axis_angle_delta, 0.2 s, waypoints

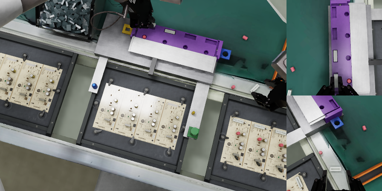R 407 -177 36, 29 50 -82, 86 -52 0, 40. L 491 141 68, 0 -43 -90, -100 -1 0, 7. Camera 141 45 854, 20 8 -98, 27 -96 -2

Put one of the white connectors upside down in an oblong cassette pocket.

right gripper: 4.1
left position: 0.1 0.1 -0.6; rotation: -0.27 0.94 -0.22 0.1; gripper: 0.0
